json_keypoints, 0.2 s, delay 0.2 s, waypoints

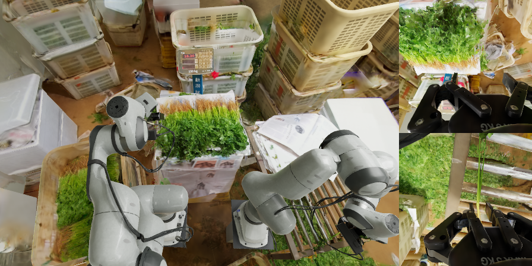R -71 -692 26, 0 0 -100, 92 40 0, 28. L 348 280 441, 47 -2 -88, -1 100 -3, 88. Camera -183 29 1231, 50 2 -87, 2 -100 -2
{"right": {"points": [-71.1, -691.8, 146.0, -93.2, -701.2, 26.0, -48.9, -682.0, 26.1]}, "left": {"points": [291.6, 282.7, 546.5, 347.4, 333.6, 438.8, 349.0, 226.2, 442.5]}}

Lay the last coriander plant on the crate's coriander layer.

{"right": {"points": [-71.0, -692.8, 136.7, -80.4, -696.9, 16.7, -61.9, -688.9, 16.7]}, "left": {"points": [291.6, 282.7, 546.5, 347.4, 333.7, 438.8, 349.0, 226.2, 442.5]}}
